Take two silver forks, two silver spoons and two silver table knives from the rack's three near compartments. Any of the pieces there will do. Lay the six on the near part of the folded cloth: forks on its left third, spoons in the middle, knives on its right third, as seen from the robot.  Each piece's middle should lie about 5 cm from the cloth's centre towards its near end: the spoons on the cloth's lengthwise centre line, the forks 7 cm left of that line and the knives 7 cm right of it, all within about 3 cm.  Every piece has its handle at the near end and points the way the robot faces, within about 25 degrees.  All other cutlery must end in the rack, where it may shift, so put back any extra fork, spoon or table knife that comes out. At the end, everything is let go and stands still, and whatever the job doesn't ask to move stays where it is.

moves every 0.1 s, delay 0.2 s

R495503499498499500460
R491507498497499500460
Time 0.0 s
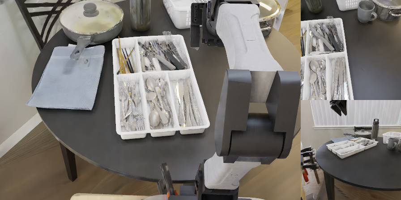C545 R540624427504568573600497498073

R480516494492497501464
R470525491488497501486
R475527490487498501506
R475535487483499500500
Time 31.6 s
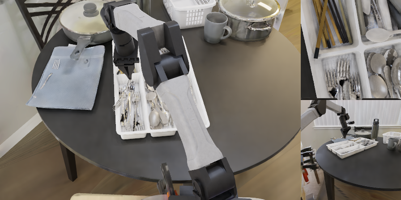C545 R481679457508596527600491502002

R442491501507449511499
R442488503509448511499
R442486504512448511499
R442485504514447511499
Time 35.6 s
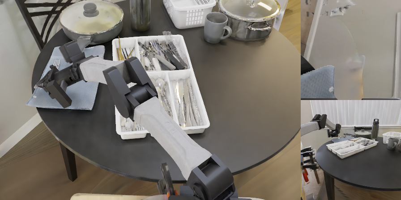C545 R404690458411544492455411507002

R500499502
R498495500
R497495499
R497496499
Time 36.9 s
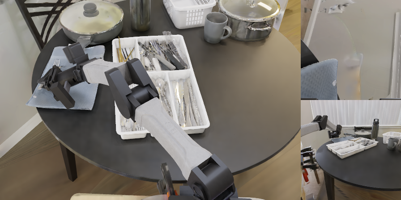C545 R404690460409542493458409504019

R501502498
R501503498
R501503498
R503489501497502499500
R504474503495503500500
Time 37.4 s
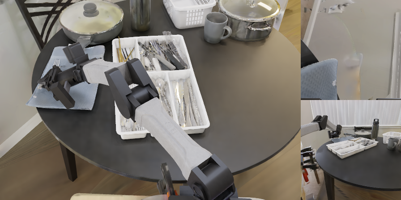C545 R405691460410542493458410504017

R513461504488508499500
R519445505481513498500
R533435505474520497500
R544433507470526496500
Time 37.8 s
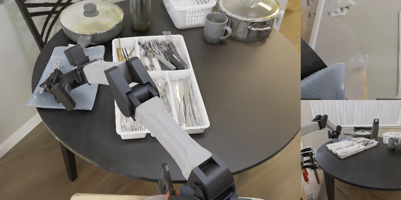C545 R408692457411545491454413517017

R557449503467532495500
R563467499465537493500
R569487493465540493500
R569497491467542493500
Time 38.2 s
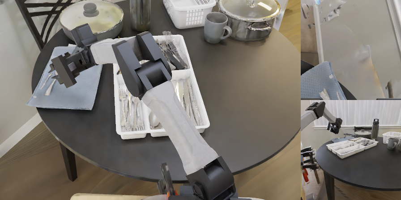C545 R423675456413549499459427554017

R570499489471544496500
R569495491475546498500
R568490493480547501500
R567485496484548503500
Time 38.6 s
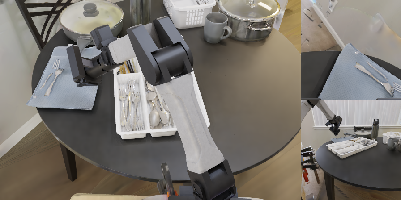C545 R446680446421560511480458589017

R566484496487549505500
R566486495489550506500
R566488493492551508500
R566490492493551509500
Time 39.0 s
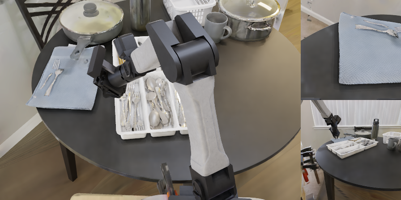C545 R468682439432566531522478595017

R565491491496552511500
R564490493498552512500
R557490495501548512500
R551489498503544512500
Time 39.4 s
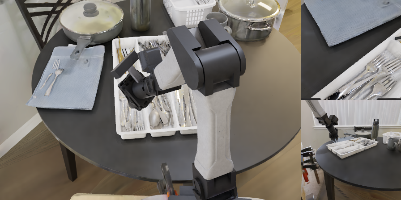C545 R491684429449569552564490576017

R541489502505537511500
R534489503506532509500
R524488507506524507500
R517487509506518506500
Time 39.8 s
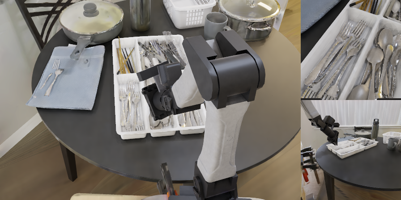C545 R505686424466567566588498548017

R511486512506513504500
R507487512506509503500
R504489510505506502500
R504490509505505501500
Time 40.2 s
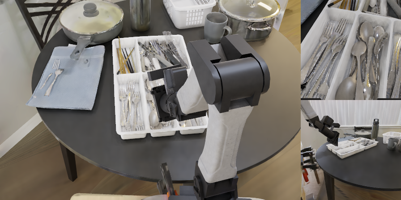C545 R509685424471565570593500538017

R504491508504505501500
R504491508504505501500
R503492507503504501500
R502494505502502501500
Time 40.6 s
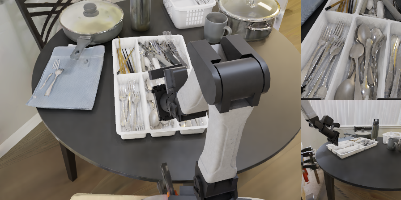C545 R509684425472564572594500535017

R502497503
R501499502
hold
R498499501
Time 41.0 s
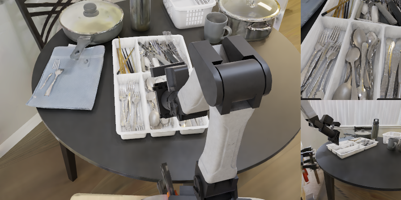C545 R510683426474562574594500533017

R498499501
R498499501
hold
hold
R498499501
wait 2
R497500508
R496501514
R493506527
R491515533
R493518526496500498500
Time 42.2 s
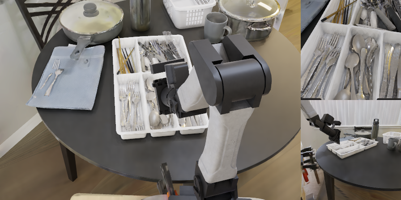C545 R509680430474560575594500533017

R493520524497500498500
R494520522497500498500
R496524519496500498500
R499526510495500498500
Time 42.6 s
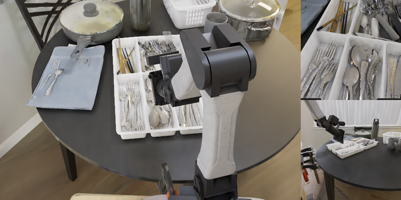C545 R506684441474561575594500533017

R500527503494500498500
R501523499495500498500
R501523498495500498500
R501521497495500498500
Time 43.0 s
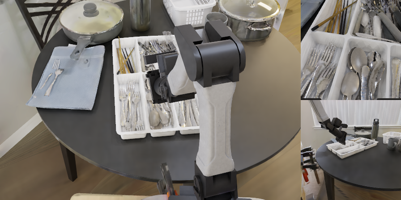C545 R505689445474563573594501533017

R501521498495500498500
R502520495495500498500
R503519492495500498500
R504520490495500498500
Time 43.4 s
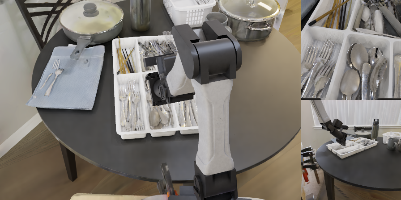C545 R505691445474565572594501533017

R504520489494500498500
R504520489494500498500
R503519489495500498500
R503518489495500498500
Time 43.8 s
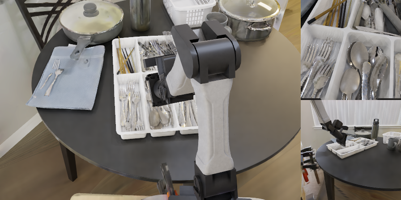C545 R505692445475565571594501533017

R503518489495500498500
R504518489495500498500
R504518490495500498500
R503516490495500498500
R502511492497500499500
R502506495
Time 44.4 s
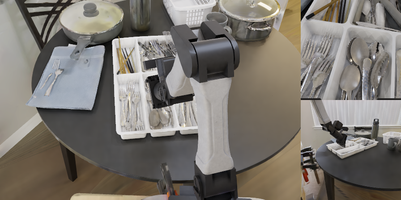C545 R505695443475568569594501533017

R502503496
R501502498
R501502498
R501502498
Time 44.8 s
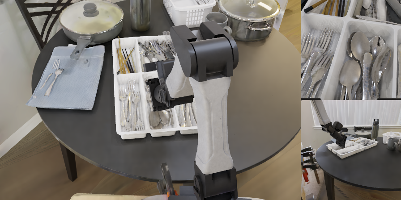C545 R506696442475568569594501533017

R501502498
R501502498
R501502499
R501502498
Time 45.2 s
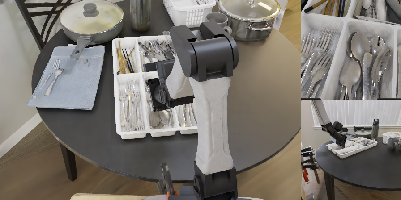C545 R506696442475568569594501533017

R500502498
R500502499
R500502499
R501501499499500499483
R501501499499500499483
R501501499499500500495
hold
